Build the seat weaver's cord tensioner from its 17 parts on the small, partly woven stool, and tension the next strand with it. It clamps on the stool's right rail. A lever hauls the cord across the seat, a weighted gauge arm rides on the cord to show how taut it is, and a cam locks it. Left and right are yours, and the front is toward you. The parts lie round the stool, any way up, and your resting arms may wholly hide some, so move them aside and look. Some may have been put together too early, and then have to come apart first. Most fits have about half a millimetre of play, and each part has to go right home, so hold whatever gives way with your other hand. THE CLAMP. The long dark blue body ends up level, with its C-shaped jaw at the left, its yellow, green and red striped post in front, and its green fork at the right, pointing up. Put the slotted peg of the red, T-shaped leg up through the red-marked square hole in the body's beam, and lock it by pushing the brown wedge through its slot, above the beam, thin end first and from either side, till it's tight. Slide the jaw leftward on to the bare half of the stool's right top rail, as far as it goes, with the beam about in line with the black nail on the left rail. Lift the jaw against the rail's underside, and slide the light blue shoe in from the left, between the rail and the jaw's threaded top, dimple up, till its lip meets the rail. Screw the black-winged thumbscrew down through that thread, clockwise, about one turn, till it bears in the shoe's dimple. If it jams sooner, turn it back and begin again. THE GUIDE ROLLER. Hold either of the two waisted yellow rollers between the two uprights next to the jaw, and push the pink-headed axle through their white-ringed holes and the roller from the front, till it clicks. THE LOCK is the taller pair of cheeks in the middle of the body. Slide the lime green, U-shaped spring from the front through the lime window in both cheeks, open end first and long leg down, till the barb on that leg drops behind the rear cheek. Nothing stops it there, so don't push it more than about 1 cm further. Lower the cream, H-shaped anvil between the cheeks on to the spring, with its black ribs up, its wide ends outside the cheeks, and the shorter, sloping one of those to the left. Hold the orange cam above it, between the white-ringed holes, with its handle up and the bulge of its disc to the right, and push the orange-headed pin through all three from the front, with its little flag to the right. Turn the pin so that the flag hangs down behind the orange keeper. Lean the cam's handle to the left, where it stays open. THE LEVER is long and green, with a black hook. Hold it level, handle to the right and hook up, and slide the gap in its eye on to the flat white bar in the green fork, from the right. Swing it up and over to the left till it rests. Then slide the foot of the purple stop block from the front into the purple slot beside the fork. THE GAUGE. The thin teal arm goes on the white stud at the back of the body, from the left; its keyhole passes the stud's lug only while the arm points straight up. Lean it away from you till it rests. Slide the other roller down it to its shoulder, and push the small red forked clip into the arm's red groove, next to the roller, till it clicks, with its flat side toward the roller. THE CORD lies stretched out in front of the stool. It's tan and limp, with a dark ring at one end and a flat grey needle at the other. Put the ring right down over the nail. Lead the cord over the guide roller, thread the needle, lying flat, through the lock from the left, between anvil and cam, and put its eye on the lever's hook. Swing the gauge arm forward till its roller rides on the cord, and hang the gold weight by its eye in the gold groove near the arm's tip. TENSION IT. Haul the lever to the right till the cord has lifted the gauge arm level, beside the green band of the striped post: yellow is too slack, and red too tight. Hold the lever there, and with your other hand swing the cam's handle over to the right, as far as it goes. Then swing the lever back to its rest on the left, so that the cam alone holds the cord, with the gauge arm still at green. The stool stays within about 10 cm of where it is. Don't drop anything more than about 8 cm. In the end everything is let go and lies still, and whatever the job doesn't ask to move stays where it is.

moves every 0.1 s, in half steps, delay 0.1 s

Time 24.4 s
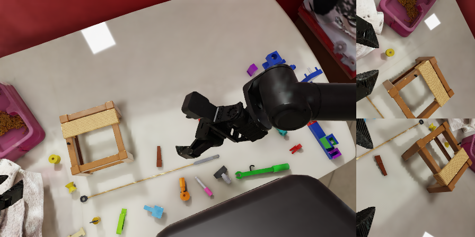C576 R496695286439579507526512596092e614618281 L392678254514586549596500473040e415611149

R490548466502486507500
R482558474505482508500
R485570466503480508500
R484570470503484508500
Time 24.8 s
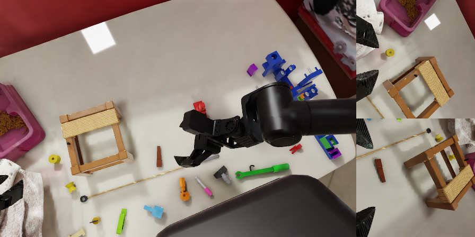C576 R493705281433574501513510599092e613622278 L392678254514586549596500473040e415611149

R483572476504486506500
R484568475502488505500
R489546483501492503500
R492538488499494502500
